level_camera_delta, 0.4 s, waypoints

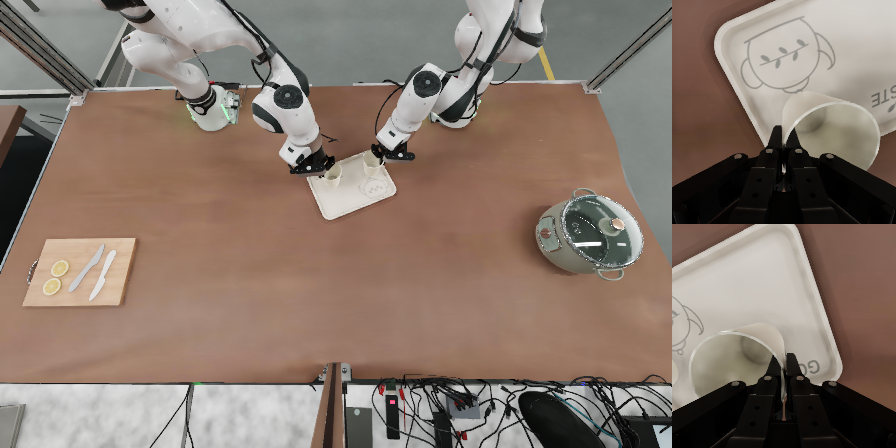R -61 825 477, 16 99 -2, -99 16 -3, 6. L 161 830 533, -15 99 2, -99 -15 -2, 5. Camera 937, -1 94 33, 100 1 0

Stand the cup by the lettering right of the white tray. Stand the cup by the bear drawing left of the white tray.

R348492493502501501494 L652490504497500499495
